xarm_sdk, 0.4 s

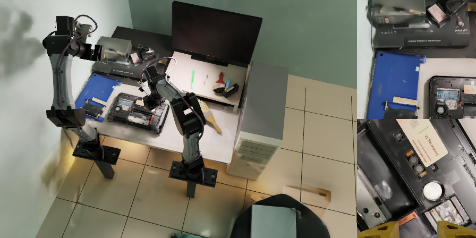R 255 25 92, 9 29 -95, 81 -57 -10, 26. L 276 275 375, 62 -2 -78, 0 -100 2, 94. Camera -473 -274 1284, 49 12 -86, 23 -97 0
right.set_servo_cartesian([255.1, 25.1, 92.1, -174.1, -16.5, 53.2])
right.set_gripper_position(238)
left.set_servo_cartesian([275.5, 275.2, 375.1, 178.7, -38.6, 0.6])
left.set_gripper_position(850)

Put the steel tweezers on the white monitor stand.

right.set_servo_cartesian([258.9, -55.4, 95.0, -177.1, -10.7, 48.6])
